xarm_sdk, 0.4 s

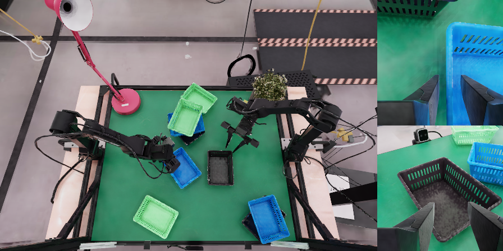R 6 -161 98, -75 52 -41, 57 82 -1, 32. L -10 94 40, 18 -51 -84, -78 -60 20, 20. Camera -289 19 1048, 39 0 -92, 1 -100 0
right.set_servo_cartesian([6.0, -160.7, 98.4, -179.2, -65.6, 144.6])
right.set_gripper_position(342)
left.set_servo_cartesian([-10.1, 94.3, 39.6, 166.8, -30.7, -45.7])
left.set_gripper_position(217)

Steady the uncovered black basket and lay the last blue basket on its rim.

right.set_servo_cartesian([5.9, -160.9, 98.6, -179.3, -65.6, 144.7])
right.set_gripper_position(349)
left.set_servo_cartesian([-10.9, 93.1, 40.4, 166.4, -30.9, -45.4])
left.set_gripper_position(0)
